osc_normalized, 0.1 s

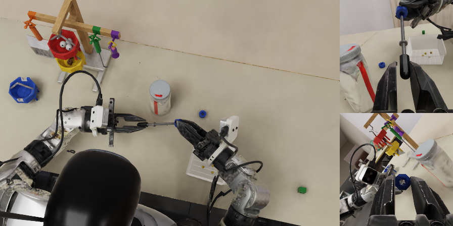R 266 -71 141, 49 87 -2, 58 -35 -74, 17. L 261 23 91, 20 -98 0, -96 -19 -18, 11. Camera -22 -115 992, 34 8 -94, 24 -97 0

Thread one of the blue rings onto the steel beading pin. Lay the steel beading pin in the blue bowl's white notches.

[-0.001, 0.017, -0.013, 0.000, 0.000, 0.000, 1.00, 0.001, 0.001, 0.002, 0.000, 0.000, 0.000, 1.00]
